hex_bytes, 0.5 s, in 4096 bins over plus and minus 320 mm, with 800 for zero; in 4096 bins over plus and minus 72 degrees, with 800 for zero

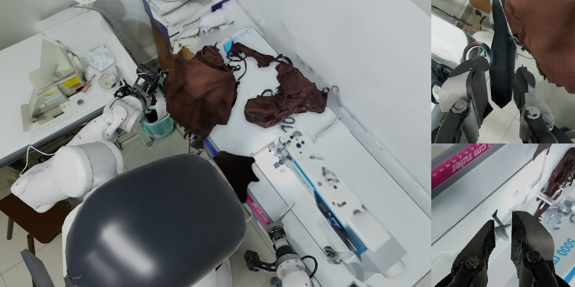R 194 1055 87, -12 68 73, -34 -71 61, 14. L -248 1028 585, 17 66 73, 88 23 -41, 21. Camera 1167, 0 94 34, 100 0 0

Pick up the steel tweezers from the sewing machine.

84F83B6B45068909FEFFF87FB0C751699879934F37
